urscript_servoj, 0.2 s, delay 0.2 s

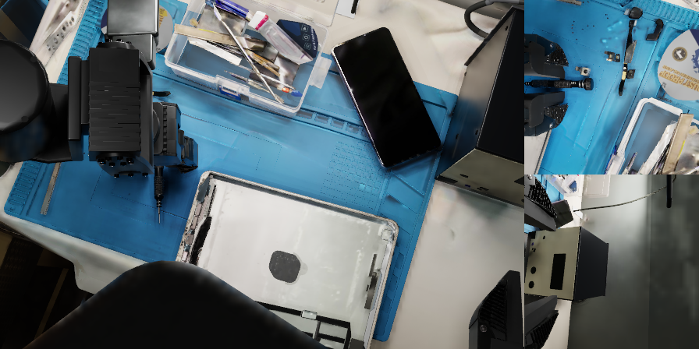R joints 72 -8 -7 -149 -7 -2 4, 268 -226 211, 95 14 -27, 15 -99 2, 82. L joints -32 58 -67 -120 134 9 77, 277 184 13, 0 0 -100, 34 -94 0, 19. Camera 154 16 838, 17 6 -98, 31 -95 0
servoj([1.2541, -0.1478, -0.1151, -2.6073, -0.1239, -0.0353, 0.0746]) # right
rq_move(0) # right
servoj([-0.5613, 1.0208, -1.1671, -2.0946, 2.3386, 0.1627, 1.3371]) # left
rq_move(196) # left

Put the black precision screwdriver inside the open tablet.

servoj([-0.5670, 1.0260, -1.1662, -2.0944, 2.3434, 0.1754, 1.3381]) # left
rq_move(251) # left
